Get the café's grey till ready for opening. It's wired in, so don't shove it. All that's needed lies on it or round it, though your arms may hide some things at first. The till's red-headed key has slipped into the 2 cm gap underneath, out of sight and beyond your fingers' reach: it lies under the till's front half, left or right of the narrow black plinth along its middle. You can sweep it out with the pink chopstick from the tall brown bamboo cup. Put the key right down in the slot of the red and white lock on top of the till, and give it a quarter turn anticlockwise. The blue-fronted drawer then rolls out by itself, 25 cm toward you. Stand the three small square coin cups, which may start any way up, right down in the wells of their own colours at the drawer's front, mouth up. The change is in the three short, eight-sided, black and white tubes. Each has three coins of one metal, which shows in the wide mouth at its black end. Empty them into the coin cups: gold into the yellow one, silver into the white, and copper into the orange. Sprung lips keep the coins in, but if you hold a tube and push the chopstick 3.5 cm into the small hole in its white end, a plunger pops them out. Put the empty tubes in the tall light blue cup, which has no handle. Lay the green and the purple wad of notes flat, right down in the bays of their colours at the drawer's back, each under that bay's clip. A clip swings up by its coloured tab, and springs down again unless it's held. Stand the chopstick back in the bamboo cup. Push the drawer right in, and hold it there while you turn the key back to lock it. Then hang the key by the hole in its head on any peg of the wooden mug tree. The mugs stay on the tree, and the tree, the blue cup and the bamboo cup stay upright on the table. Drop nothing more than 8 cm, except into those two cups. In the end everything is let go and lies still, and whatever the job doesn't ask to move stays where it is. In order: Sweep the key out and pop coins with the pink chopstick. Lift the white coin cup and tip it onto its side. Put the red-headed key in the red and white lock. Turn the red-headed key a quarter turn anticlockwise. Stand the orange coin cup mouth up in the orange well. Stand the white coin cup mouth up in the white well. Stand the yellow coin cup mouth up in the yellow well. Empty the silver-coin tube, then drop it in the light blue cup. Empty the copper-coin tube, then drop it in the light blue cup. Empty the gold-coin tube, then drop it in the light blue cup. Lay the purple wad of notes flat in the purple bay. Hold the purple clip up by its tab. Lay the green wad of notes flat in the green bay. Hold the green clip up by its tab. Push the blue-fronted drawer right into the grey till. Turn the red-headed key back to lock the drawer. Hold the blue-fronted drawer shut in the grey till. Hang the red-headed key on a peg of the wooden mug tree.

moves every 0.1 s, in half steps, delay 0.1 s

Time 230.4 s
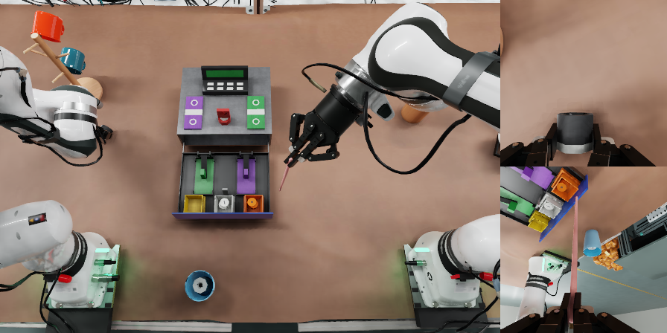C569 R519666314441566453564502423007e629590254 L372757379511596525591500458039e369599318

L498500500500500500461
hold
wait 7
L500470500
L502440500498500500490
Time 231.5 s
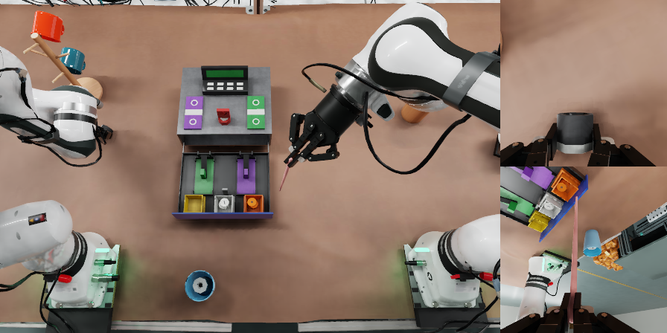C569 R519666314441566453564502423007e629590254 L372757380512596525590500457039e370598317

L504426494e542448396
L532424480486490496490e544446384
L562430472476482494490
L564448474476482496490e524468418
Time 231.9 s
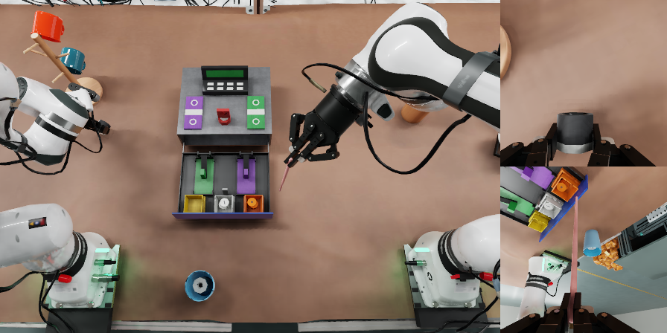C569 R519666314441566453564502423007e629590254 L373750380513597521591497458039e373594308

L578464476470478494490e514482446
L584474480464474494490
L562482494474480496490
L564484504476480494490
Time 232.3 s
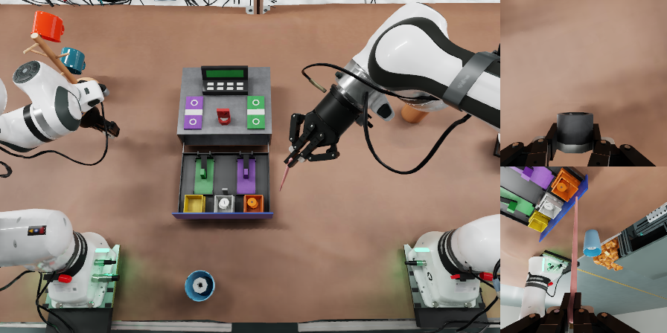C569 R519666314441566453564502423007e629590254 L385745373514599505595488470039e376590299

L570484506472478492490
L556488512480484492490
L566486512476484492490
L576488506472480490490
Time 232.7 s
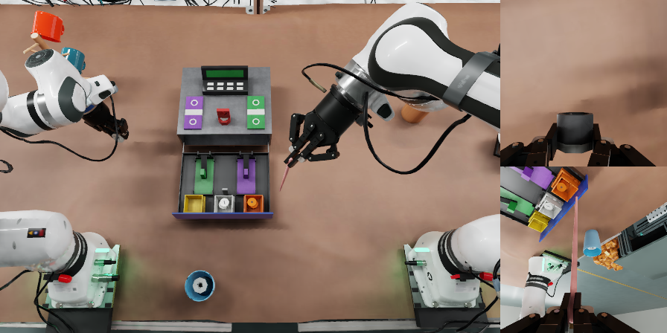C569 R519666314441566453564502423007e629590254 L393743369517598492597482483039e377590297

L564492510478484492490
L576494510476482490490
L586496502470478488490
L576502510476482488490
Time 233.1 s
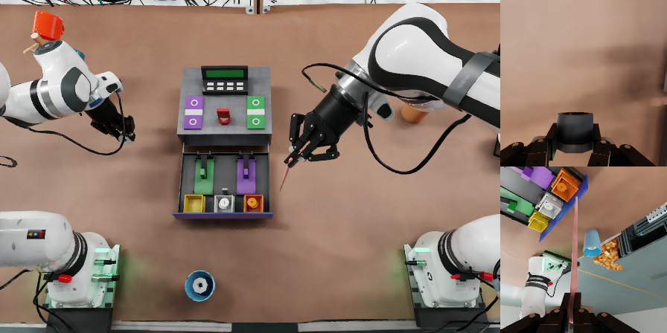C569 R519666314441566453564502423007e629590254 L400740365520596479597478495039e378590298

L588504508474480486490
L598504500470476482490
L586508506476480484490
L590506502474478484490
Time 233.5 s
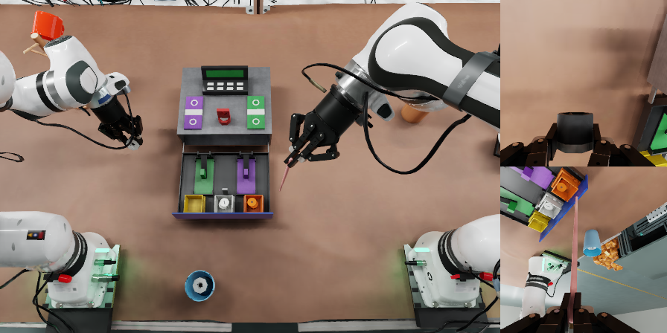C569 R519666314441566453564502423007e629590254 L408738359525591467597476508039e378590300

L598504496470474482490
L586504504476480484490
R470498500 L584504504476480484490
R440496500 L584504502476480484490
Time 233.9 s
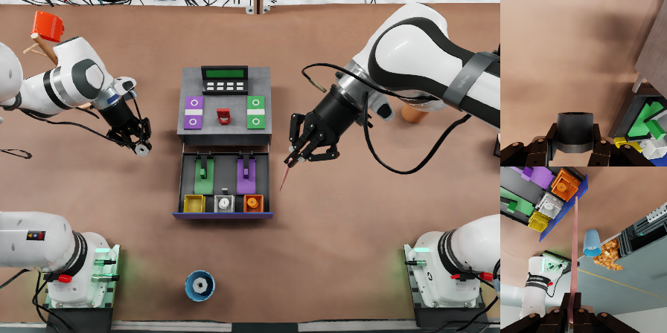C569 R519666314441566453564502423007e628590254 L416737353531585457595475521039e379591303

R414492502 L586502496474478482490
R392488508 L588504492474476482490
R380486512494502500493 L590502490472476482490
R378486516492502502493 L588502490472476484490
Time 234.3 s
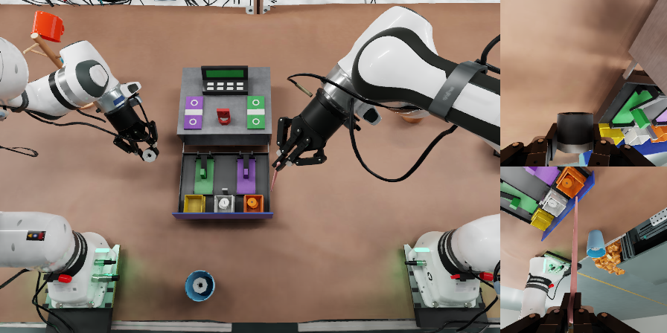C569 R511666312442568455564504423007e627590256 L423735347539577449591476533039e379592305

R376486518490500502493 L588502488472476484490
R378488520490500502493 L588502486472476484490
R382488520492500500493 L586502484474474484490
R380488518492500500493 L584502480472474484490
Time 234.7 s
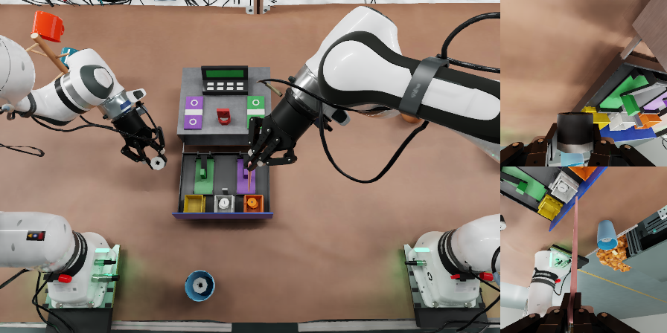C569 R496665312442568455564504423007e623589267 L431733340547567442586479546039e380593308

R378488516492500500493 L582504474472474484490
R378488514492500500493 L578504472472474484490
R374488512492500502493 L576504468472474484490
R372490512492500502493 L576502466472474486490
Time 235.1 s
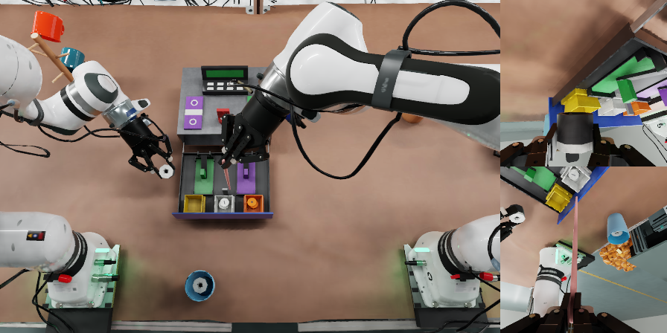C569 R482664313443569455564503423007e619589281 L438732332555556438581483557039e380595310

R372492510492500502493 L574502466474474486490
R370492510490500502493 L572502464474472486490
R368494510490500502493 L572500462472472486490
R368496512490502502493 L568500462472472488490
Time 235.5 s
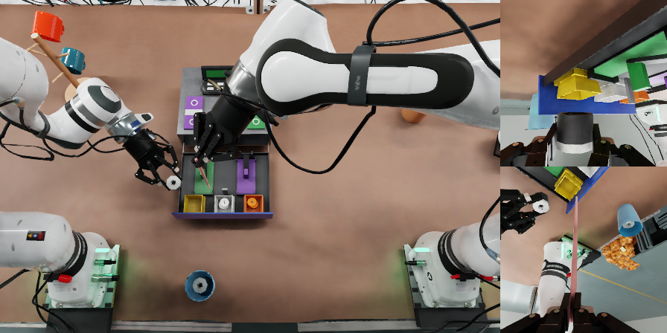C569 R468662313444569455564503424007e614593295 L445730322563544436574490567039e381596312

R398526514492502502493 L568510460472472488490
R426554514492502502493 L568518460472472488490
R452558514494502502493 L558522478480476490490
R466564514 L546538498488482490490
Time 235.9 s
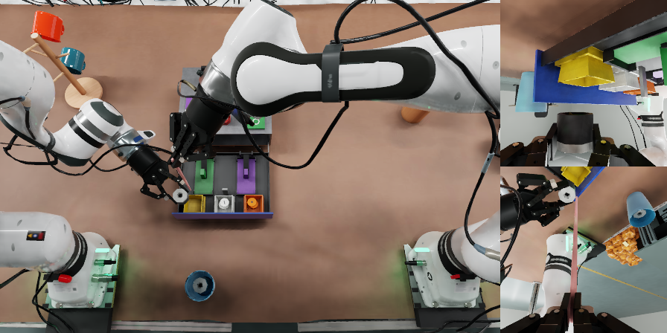C569 R458663313443568453565501424007e607598305 L451729312571532437567499575039e381597315

R472562512 L538548518498486492490
R474564508 L536556528502488492490
R478556506 L534550534504490492490
R478554504 L534542536506490492490
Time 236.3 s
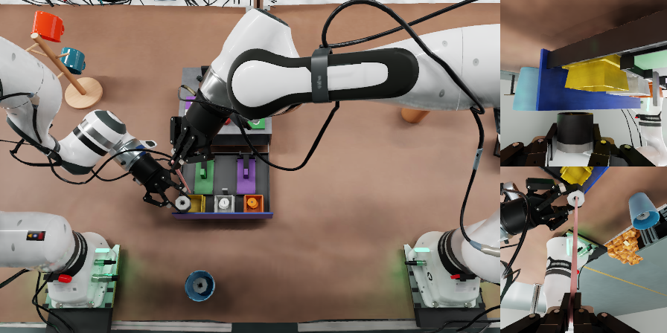C569 R456669314443567452564500423007e605601308 L452732308573528437565503576039e381600319

R480552504 L532536536508490494490
R480550504 L528536536508490494490
R480550504 L528536534508490494490
R480550504 L528536534508490494490
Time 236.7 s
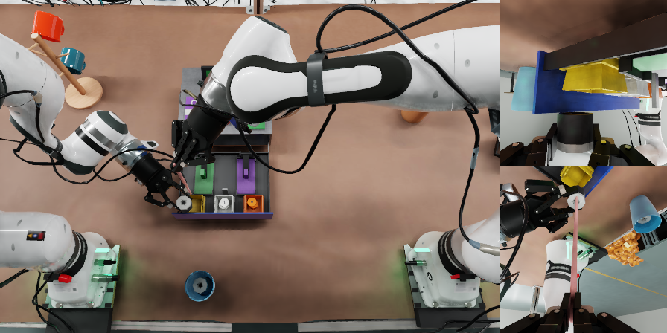C569 R456673314443567452564500423007e605601309 L453733309573528438564503576039e381601322

R480548504 L526528526504492494490
R480548504 L520520512500496496490
R478542504 L514512502
R478538502 L506504496
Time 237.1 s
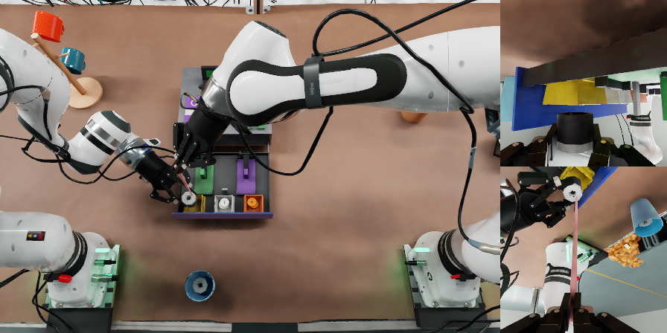C569 R456676314443567452564500423007e604602310 L456737313576528441562499579039e382604325

R478532502 L502498496
R480530502 L498494498
R480528502 L496492500
R480528504 L496492500
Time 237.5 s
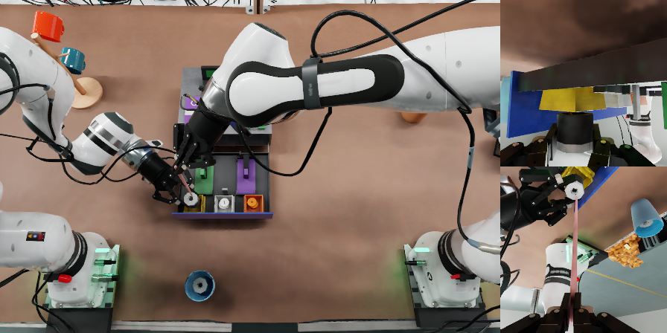C569 R456677314443567452564500423007e604602310 L457738313576527441561499579039e382605327

R482526502 L496492500
R486518502 L496492500
R490506504 L496492500
R494496504 L496492500
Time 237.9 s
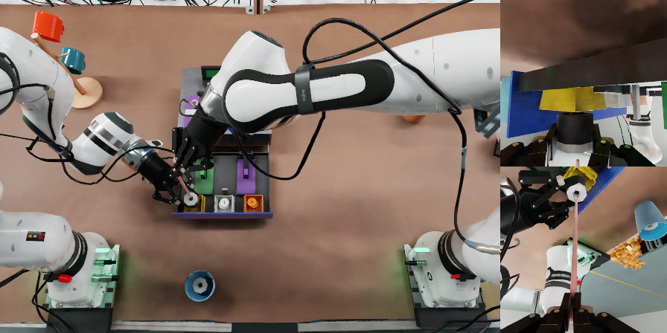C569 R454681314443567453564500423007e602604311 L457738313576527441561499579039e382605327

R496490504 L496494498
R498492502 L496494496
R502496498 L496496494
R504498496 L498496494
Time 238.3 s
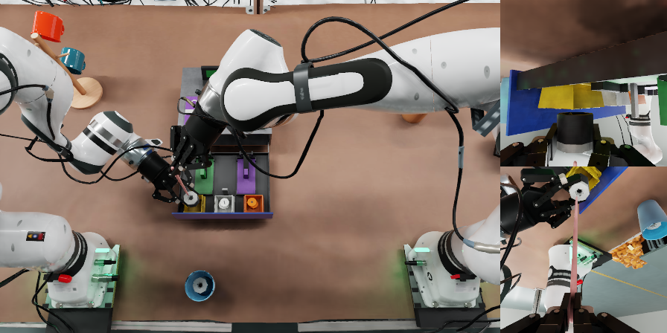C569 R453680315442567453564501423007e601605312 L456737313576528441562498579039e382605326

R504500496 L498498496
R504500496
R504500498
R504500498
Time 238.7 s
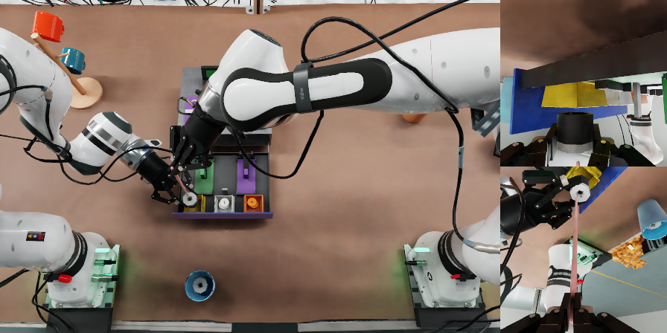C569 R453680315442566453564501423007e601605312 L456737313576528441562499579039e382604326

R504500498
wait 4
R502504500
R500508496
R500512494
R498516492
R500522492
R500526494
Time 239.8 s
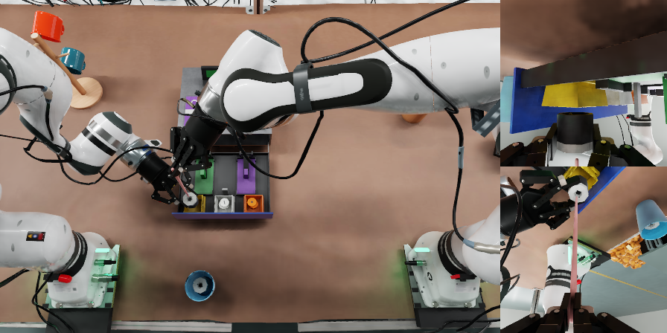C569 R454680314443567452564501423007e601605312 L456737313576528441562499579039e382604326

R498526496
R498528498
R496528500
R496526500
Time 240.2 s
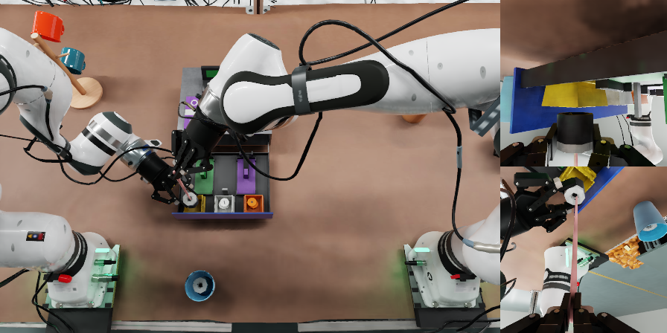C569 R454683313444567451565499424007e601605312 L456737313576528441562499579039e382604326

R494528502
R496530500
R498530500
R498532498
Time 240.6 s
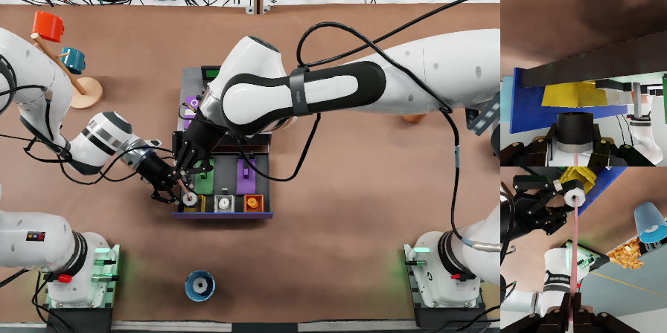C569 R454685313443567452564499423007e601606313 L456737313576528441562499579039e382604326

R498532498
R498532498
R498534498
R498534498
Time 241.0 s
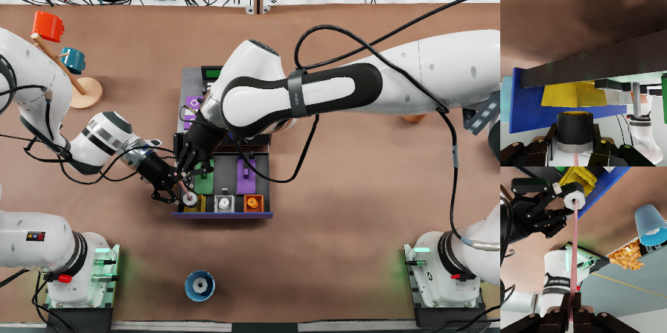C569 R454687313443567452564499423007e600606314 L456737313576528441562499579039e382604326

R498530498
R498532498
R498532498
R498530498
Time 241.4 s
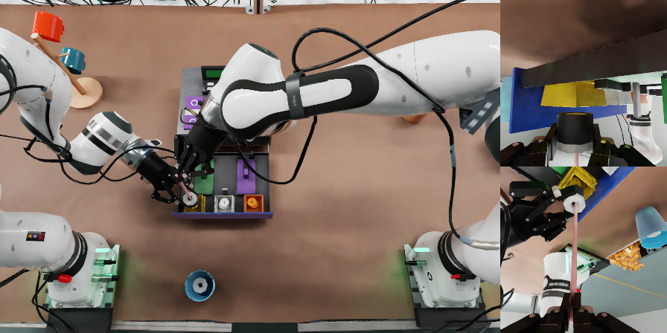C569 R454689313443567452564499423007e600607314 L456737313576528441561499579039e382604326

R498532498
R498532498
R500530498
R498524498
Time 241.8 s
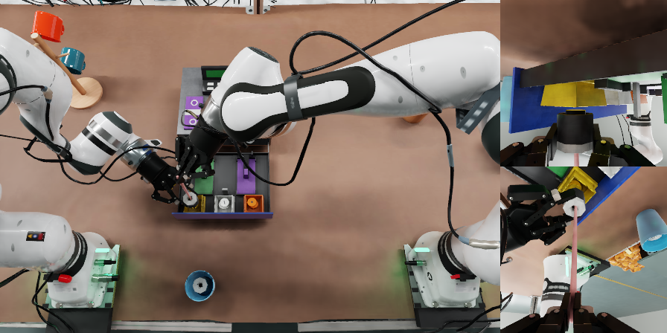C569 R454692313444567452564499423007e599608315 L456737313576528441561499579039e382604326

R498520498
R498516498
R498514496
R498514496
R500514498
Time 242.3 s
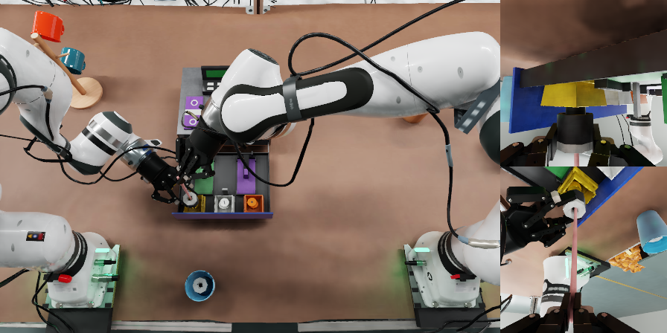C569 R454693313443567452564499423007e599608315 L456737313576528441561499579039e382604326

R500514498
R502512500
R502510500 L502496496
R504510500 L502496496
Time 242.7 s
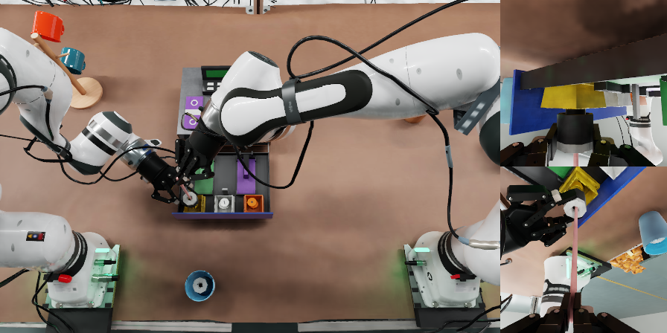C569 R453693313443567453564501423007e599608315 L456738313576528441561499579039e382604326

R508480504 L502496496
R512450508 L502496496
R514434510 L502496498
R516408508
R514390506 L498508502
R512378506 L496508502
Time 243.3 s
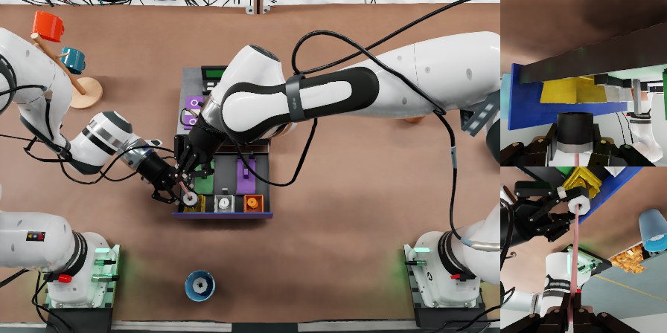C569 R454688314443567453565502424007e600606313 L457736313576526441562499579039e382604326

R512398504496504498493 L496508502
R538428516498496498493 L496508502
R566458526498486496493 L496508502
R588474536498478498493 L496508502
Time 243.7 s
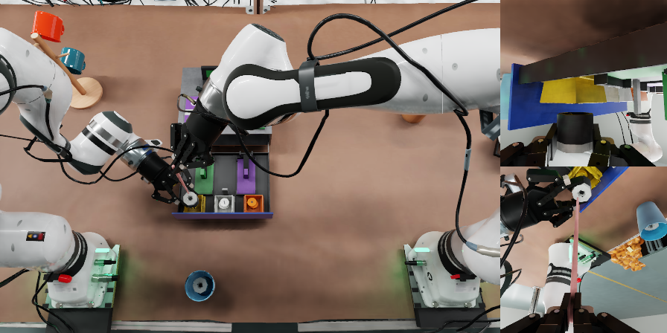C569 R456676315443568453566504425007e603602310 L457736313576526441562499579039e382604326

R576480534498482500493 L498506500
R580482532500480500493 L498504500
R584482524502478500493
R594480524502474500493
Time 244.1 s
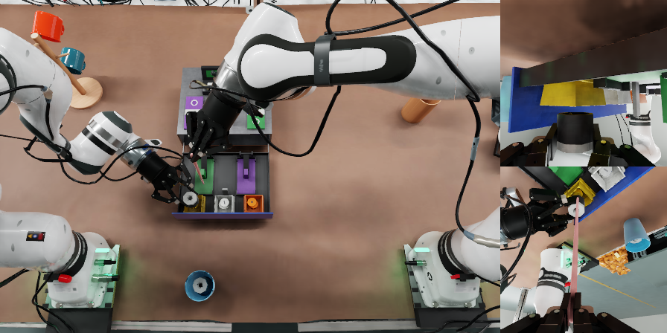C569 R466676322449568448573504432007e607601311 L456737313576527441561499579039e382604326

R580480520502480500493
R586482522504480500493 L504478492502504500490
R590484524506478498493 L506452486502506500490
R600486528506474498493 L510430482502510500490
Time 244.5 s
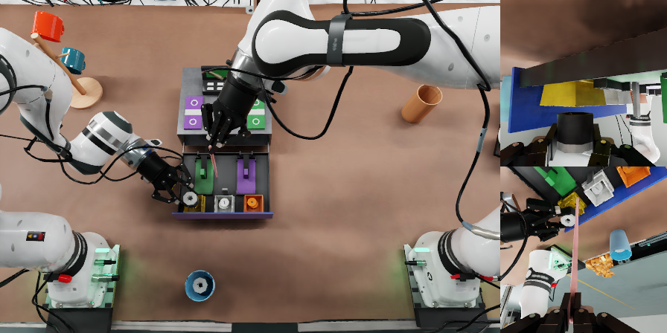C569 R476675326454568443581505441007e611600312 L457737313576527441562499579039e382604325

R586486524506478498493 L506428486504508502490
R590488528508478498493 L508428464508516504490
R594490530510476496493 L510434440510524506490
R604490532510472496493 L516436420510532506490
